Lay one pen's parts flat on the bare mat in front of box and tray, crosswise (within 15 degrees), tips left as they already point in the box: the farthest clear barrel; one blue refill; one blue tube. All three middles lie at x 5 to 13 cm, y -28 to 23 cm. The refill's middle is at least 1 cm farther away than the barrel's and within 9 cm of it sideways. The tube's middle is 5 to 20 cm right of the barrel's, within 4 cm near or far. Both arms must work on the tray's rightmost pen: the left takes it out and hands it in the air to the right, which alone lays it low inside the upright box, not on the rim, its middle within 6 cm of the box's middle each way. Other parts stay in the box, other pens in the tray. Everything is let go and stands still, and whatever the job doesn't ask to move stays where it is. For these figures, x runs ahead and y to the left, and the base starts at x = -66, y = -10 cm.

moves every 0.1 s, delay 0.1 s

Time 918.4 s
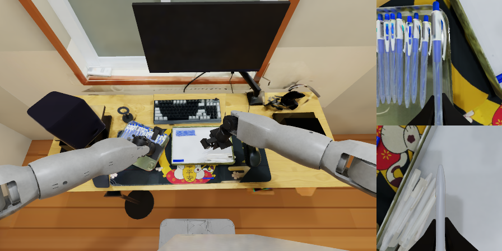C562 R524715331473595485454501589010e610615273 L456716331514595527590500455008e381604256 E500563

R472497474
R471497474
R471497473
R471498473
R471498473501504500492
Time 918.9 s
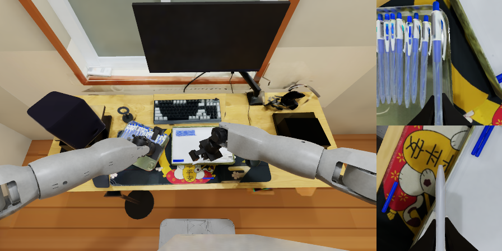C562 R512714318473595485454501589010e608618270 L456716331514595527590500455008e381604256 E500562

R470498474501509501492
R480499481500506501492
R484500482500509501492
R483500484500515500492
R478498481501518501492
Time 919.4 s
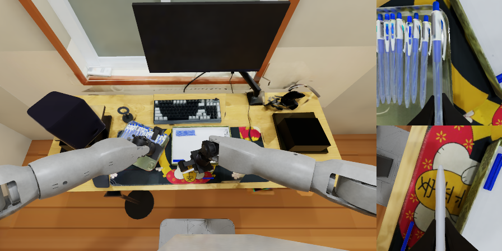C562 R502715308471595490468500595010e605624264 L456716331514595527590500455008e381604256 E500562

R476501473499517501492e488522466
R476507469498516501492e485524463
R477511471498516501492
R485521481499509500492
R491530489
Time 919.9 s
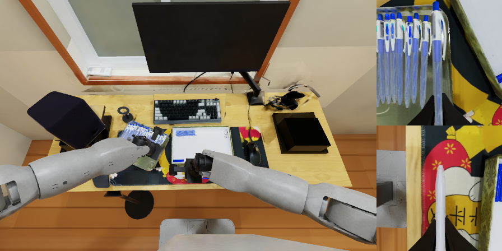C562 R492718299469595499497500600010e600633250 L456716331514595527590500455008e381604256 E500562

R496525501
R499514504
R498507504
R497505503
R497504503e494502494
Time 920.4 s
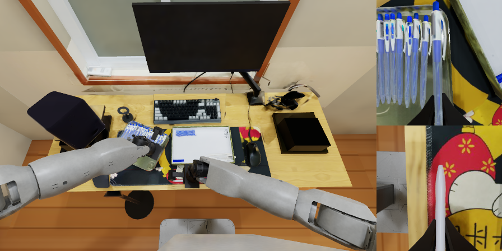C562 R491728297470595498498501600010e595637247 L456716331514595527590500455008e381604256 E500562

R498502502501500501514e496502494
R498500498500500501512
R498499499501500500510
R498499498
R498499498
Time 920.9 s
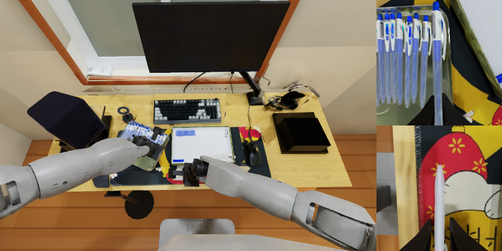C562 R491729299469595501499499600020e594637246 L456716331514595527590500455008e381604256 E500562

R498499498
R502484501499502503500
R505470504498504505500
R506474504498504504500
R519484515498508505500
R525487520496512509500
R528485519495513512506
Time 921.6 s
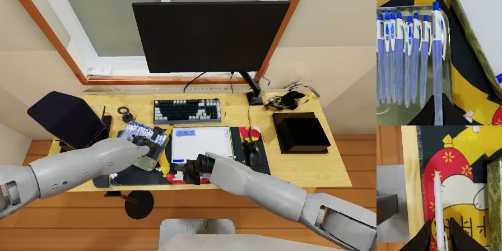C562 R492719301459591499508504600020e598637243 L456716331514595527590500455008e381604256 E500562

R529488514494513511506
R527488515495513511506
R524486515495513512500
R522485516495513512505 L511489503502498494493
R522485518495513512500 L522480505503496489493
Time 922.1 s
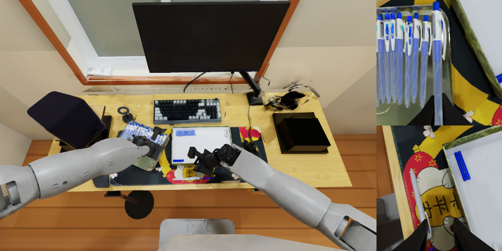C562 R503712310440580502528519594029e606636234 L456716331515595528590499456008e381604256 E500562

R520485519495513512500 L531479506504494484493
R518485519495513512500 L535484507505493482493
R515486519495513512500 L536490501504493482493
R513486519494513512500 L536493499503494483493
R510486520494513512500 L540491500504494482493
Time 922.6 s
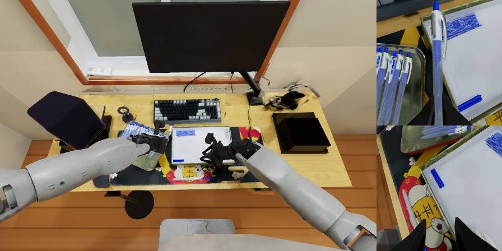C562 R511704320425565512544535583031e608637227 L469707337535585539592478466008e381605253 E500562

R506484521495513513500 L542488504505494481493
R502483522495512513500 L540487505504493481493
R501484522495512513500 L539489503504493482493
R501484524495513513500e478508493 L539490503504494482493e518522487
R500483524495514513500e475508493 L539491503504494482493e521524486
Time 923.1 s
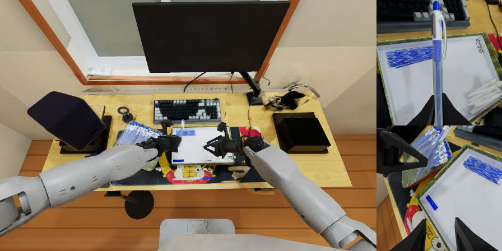C562 R515696332416549525551553568031e603639223 L488700340554566552584452473008e385612250 E500562

R497485520494512512500 L536493501503494483493
R497488516495509510500 L533496497502495485493
R499490515496508508500 L526495499502496488493
R501493510498505504500 L515495502501497493493
R502494509499504503500 L512495503501498495493
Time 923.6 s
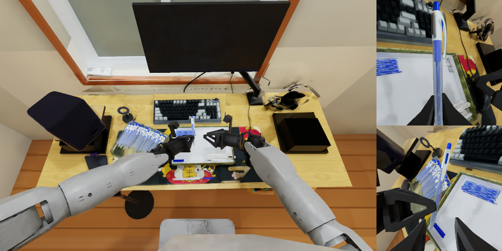C562 R514690340414535536550567554031e594643221 L502698341563548560572434477008e393621246 E500562

R502493510498504503500 L512494504502498494493
R501493510498505503500 L512494504502498494493
R500493508499504503500 L513496499501498495493
R501494506499503503500 L512497499500498495493
R501495506499503503500 L511496500500499495493
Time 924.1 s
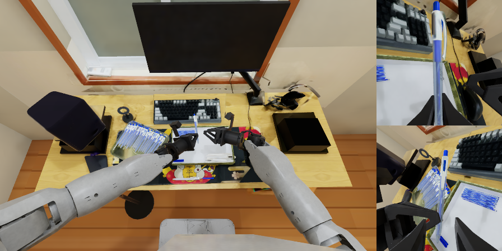C562 R514688344414532541550571549031e590644221 L506696343565541564567430477008e397624245 E500562

R502495508499503503500 L509496502501499496493
R502495508499503502500 L509495502501498496493
R502495506 L507496501501499497493
R502496504 L505497499
R502497502 L502498500
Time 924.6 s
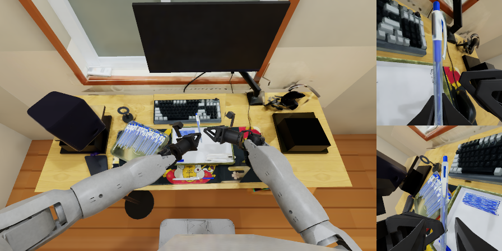C562 R514687346415529544549574546031e588644221 L509695343566537566564426478008e399626245 E500562

R502497502
R502497502 L502498500
R502497503 L502498500
R501497502 L502498500
R501497502 L501498500
R501497501 L500498500
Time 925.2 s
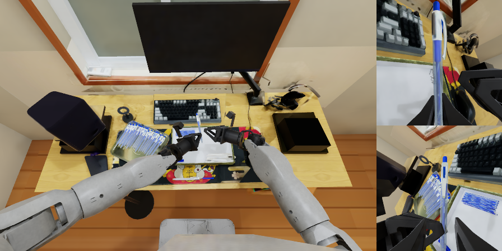C562 R515687346415529544549574546031e588644221 L510695343566537566563426478008e399626245 E500562

R500498501
hold
hold
R500498500
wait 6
R492501507
R487504512
R485503516
R484500513
R487499510
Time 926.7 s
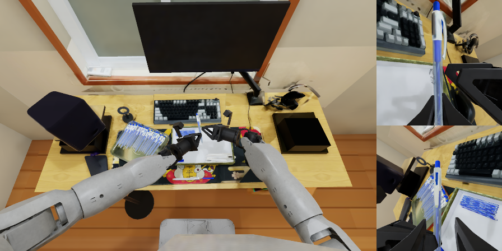C562 R511690350415530544549575545031e585645225 L510695343566536566563426478008e399626245 E500562

R490500507
R492501505
R493500505
R494499505
R493499505
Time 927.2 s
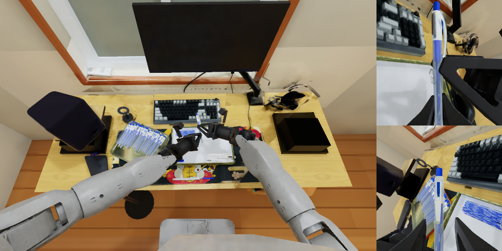C562 R507691352415529544549575545031e582645228 L510695343566536566563426478008e399626245 E500562

R493499505
R495499503500500500469
R497498502500500500469
R499498501501500500484
R500499501501500500493
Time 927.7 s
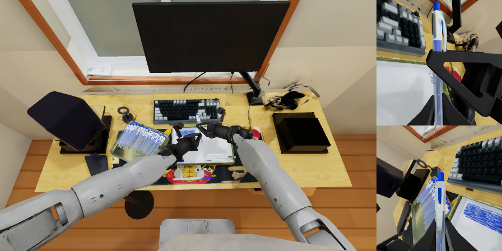C562 R505691353415529544549575545009e580645229 L510695343566536566563426478008e399626245 E500562

R500498501500500500493 L500498500
R500498501500500500493 L501498500
hold
hold
L500498500
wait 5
L500499500500500500523
L500498500500500500523
L501498500500500500518
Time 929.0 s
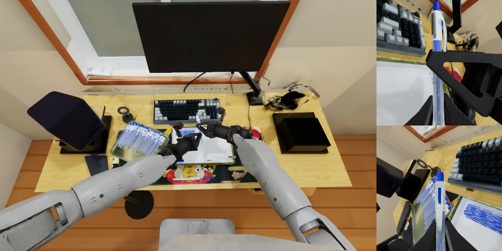C562 R505691353415529544549575545009e580645230 L509695343566536566564426477019e399626245 E500562

R500498500
R500498500
R500498500
R499497500
R500498500 L491493490
R500498500 L481487480
L472485473
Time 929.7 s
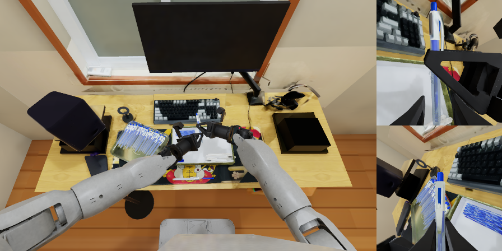C562 R505691354415529544549575545009e580645230 L509693341566536566563426477029e398625244 E500562

R500504497503495493493 L466493484497504506500
R500509493505490487493 L468498496496509510500
R502510493506488485493 L471497503496511512500
R508510496506488485493 L472490511498511512500
R510511498506488484493 L473489509498511512500
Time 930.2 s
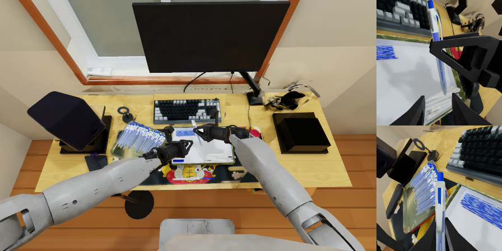C562 R502696350415540534553564557009e584643233 L496693334569549554569432474029e386616242 E500562

R508509498506488484493 L474492506497512513500e486480508
R505510495506488484493 L474494503496512513500e488482507
R505511494506488485493 L474494504497511512500
R506511494505488485493 L474496504497511512500
R506510496506488485493 L474493509497512512500
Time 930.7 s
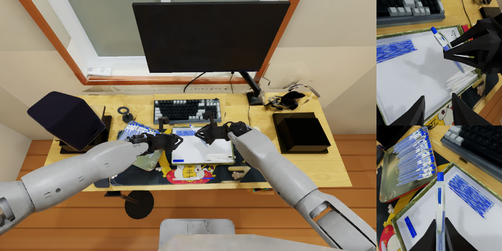C562 R504703346423559522553542574009e591639241 L485691335566566535575445463029e380608247 E500562

R506509497506488484493 L477493511498512512500
R505508496506488484493 L478494512499511512500
R504508496506488485493 L481496510501512511500
R504508496506488485493 L485497508502513511500
R505509496506488485493 L486497509503513511496
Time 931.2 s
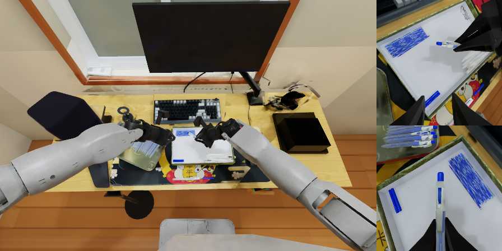C562 R504710343438577513543519588009e595636249 L477690337558579519574459447029e378601254 E500562

R505509497506488485493 L488495510503513510500
R505509498505488485493 L488495512503513510500
R505509499505488484493 L488496512503513511500
R504518502504493490493 L492495511503512510500
R503528503502498497493 L494495510502511508500
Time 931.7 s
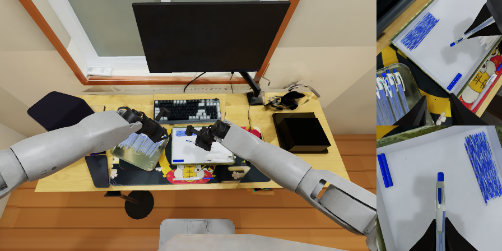C562 R505716340457590510525502597009e596632257 L470691339546588510565475429026e379596261 E500562

R502529499 L495496509502508506500
R500521494 L492497510503509508494
R498513494 L491497509502512509494e504483520
R498508498 L490497511502513510495e506482522
R498506499 L491493516504513510500
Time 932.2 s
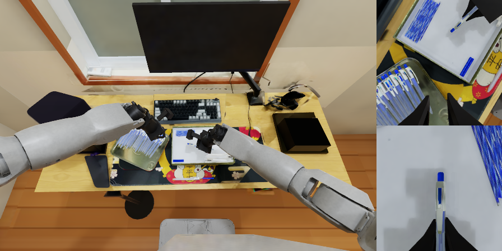C562 R506727340458590510525501597009e591633257 L466693340534594504553484416019e381592269 E500562

R501503499500500499515 L491491518505513510500
R501501499500500499515 L492493514503513510500
R506486497500500499512 L492496511502512510500
R510471496 L494496510502510508500e507501506
R513465496 L495495510503509507500e505505501
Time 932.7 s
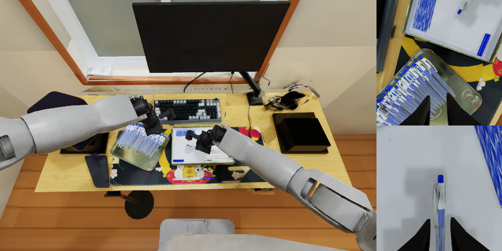C562 R505725339458590510524501597022e592633257 L461692346518598502533496406018e384586277 E500562

R528474496 L511500510502506504500
R537480494e533492486 L526512499498504502500
R540481491e534491484 L538512501499505501500
R527492490 L528505503500504500500e519515506
R525492489 L527503505500503500500e519516505
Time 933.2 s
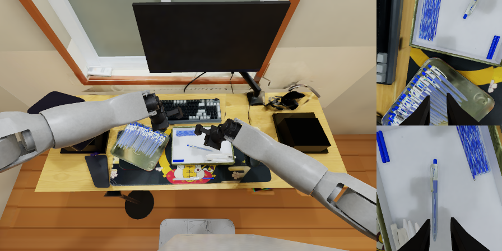C562 R517711339458590512525499597022e606629253 L469693350513599503524500403018e392590282 E500562

R527486489 L528509503499502501500
R530479488 L530513503499504502500
R528488494 L525508500499504501500
R529489495 L528504503500503500500e522511506
R530485491 L530505505500504501500e526513507
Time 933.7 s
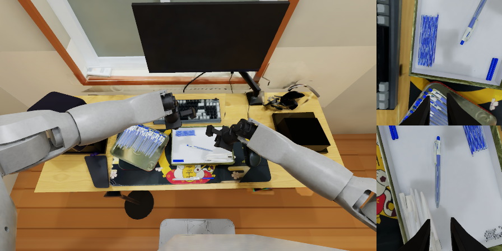C562 R529705336459590512524499597022e617625249 L482696353512599502519500402018e402596286 E500562

R531479487 L533510506500504501500
R525489491 L525507500499503501500
R528489493 L528506500499503500500
R530485492 L530507504499504501500
R531480488 L532509508500504501500
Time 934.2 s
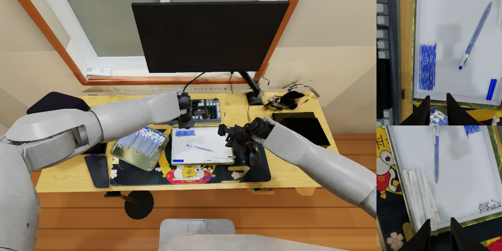C562 R539698332459590511524499597022e627620245 L495700355511599502513500401018e414601290 E500562

R526488493 L526503504500503500500e524509503
R526489493 L520506502500502500500e520512498
R523487492 L515511502500502500500
R520486490 L509518499
R521490492 L508516496
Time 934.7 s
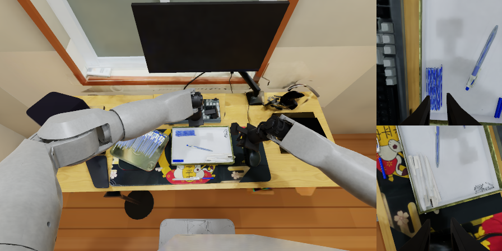C562 R550690329459590511524499597022e636613241 L505704358510599502509501400018e425604292 E500562

R518491495 L508511498
R512494495 L508505500
R505497495 L504505500
R501499496 L501507500
R500500496 L499508500e506508493
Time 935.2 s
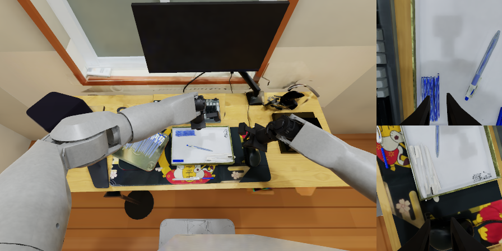C562 R556687328460591511525499597022e641609238 L508708358510599501509500400018e430607292 E500562

R500499497 L499508499e506509493
R500499497 L501509496
R500500497 L501509496
R501499498 L501506498
R501499499 L501502498
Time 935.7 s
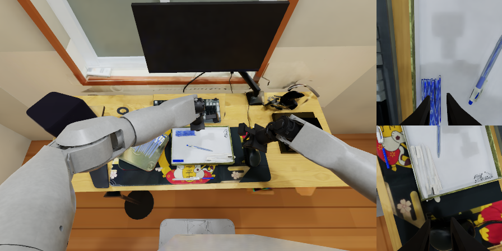C562 R556688327459591511524500597022e641609238 L507712358509600501508501400018e432610290 E500562

hold
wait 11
L499510499500501500500
L499519499
L499523496
L500519494499501501500
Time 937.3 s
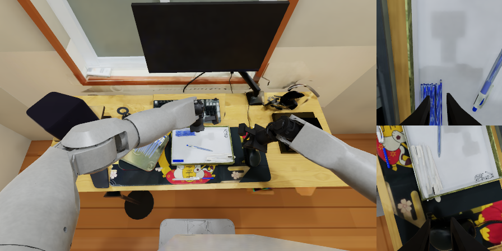C562 R556688327459591510524500597022e641609238 L507718358510600501508501400018e435612289 E500562

L501513497
L501509500
L500506501
L499503500
L499503500e505504495
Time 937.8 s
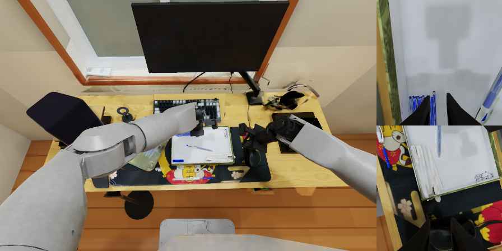C562 R556688327459591510524500597022e641609238 L507724356509600500507500400018e439615288 E500562

L499504501e507505495
L500507499
L501507498
L502503499
hold
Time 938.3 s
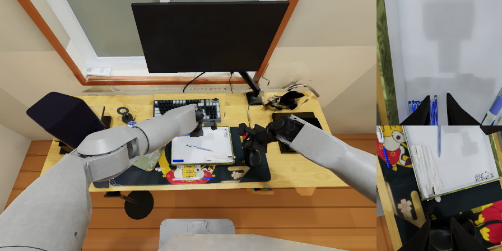C562 R556688327459591510524500597022e641609238 L507727357509600501507501400018e441617286 E500562

L500498500
L499498500
L499498500
L499498501
L499498500
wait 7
L499501500
L499503499
L499504499
L501505499
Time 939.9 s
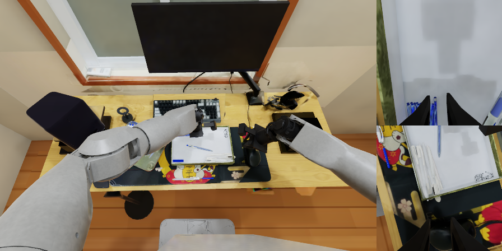C562 R556688327459591510524500597022e641609238 L506728357509600501507500400018e442617286 E500562

L502503499500500500482
L502501498500500500482
L501501496499500500495
L501501496
L501501496
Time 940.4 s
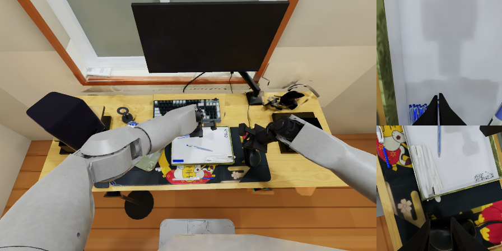C562 R556688327459591510524500597022e641609238 L506729358509600502507501400002e442617286 E500562

L501501496
L501487497
L501473497
L500463500
L494460507
L492471512
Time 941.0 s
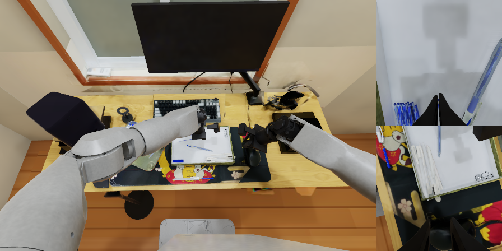C562 R556688327459591510524500597022e641609238 L509723351509600498506497400002e438616286 E500562

L494484513
L497493507
L499494505
L499495504
L498496505
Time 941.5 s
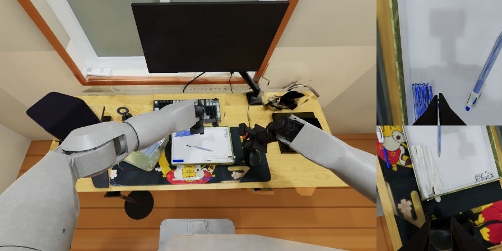C562 R556688327459591510524500597022e641609238 L507717356509600500507500400002e432613287 E500562

L499496504
L500496503
L500497501
L500498501
L500498501
L500498500
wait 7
L496499486
L491499472500501500499
L487500466
L482504463499501500499
R500498500 L483504461
L485502464
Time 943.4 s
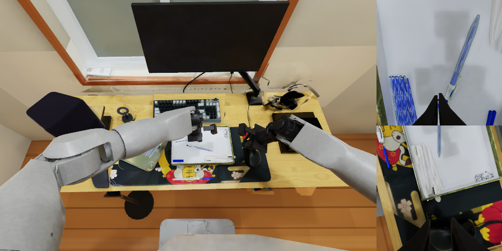C562 R556688327459591510524500597022e641609238 L504716344509600502505501400002e423614282 E500562

L487502464499501500499
L487501463
L487501465499502500499
L485502464
L485501464
